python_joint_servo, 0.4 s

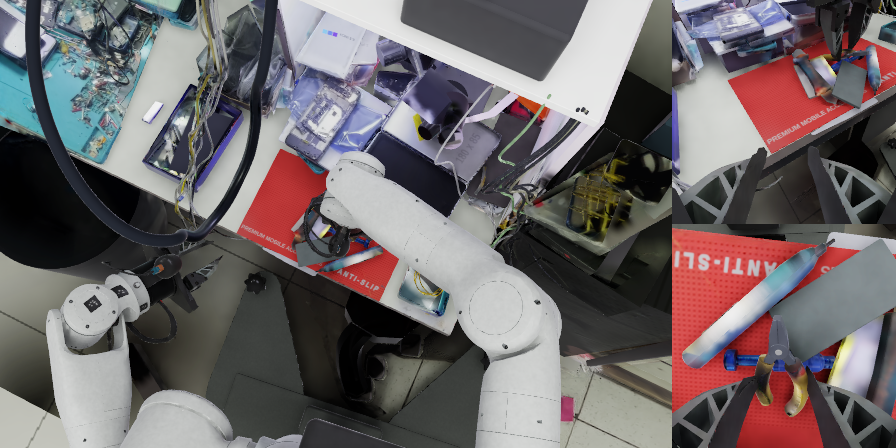R joints -3 -100 -33 -58 3 -22 59, 415 110 31, 0 0 -100, 4 100 0, 39. L joints 127 -76 -132 -114 1 10 -67, 292 329 84, 70 -44 -56, -59 -80 -11, 36. Camera 129 41 1261, 23 8 -97, 31 -95 0
right.servo_j([-0.055, -1.740, -0.572, -1.006, 0.054, -0.376, 1.036])
right.gripper.move(0.039)
left.servo_j([2.222, -1.330, -2.299, -1.996, 0.011, 0.170, -1.175])
left.gripper.move(0.036)

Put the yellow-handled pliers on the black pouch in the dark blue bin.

right.servo_j([0.019, -1.708, -0.551, -1.101, 0.056, -0.398, 1.048])
right.gripper.move(0.000)
left.gripper.move(0.035)
